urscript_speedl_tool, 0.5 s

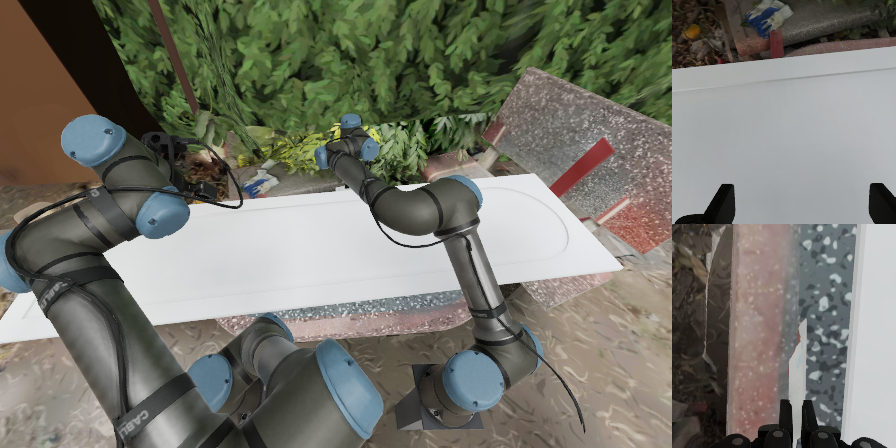R 45 810 926, 0 100 -1, 12 -1 -99, 9. L -363 481 498, -2 86 51, 100 1 3, 87. Camera 911, 0 76 65, 100 1 0

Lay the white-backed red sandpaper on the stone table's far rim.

speedl(in_tool([0.000, -0.085, 0.084, 0.00, 0.00, 0.00]), a=5) # right
rq_move(255) # right
speedl(in_tool([0.000, 0.000, 0.000, 0.00, 0.00, 0.00]), a=5) # left
rq_move(1) # left
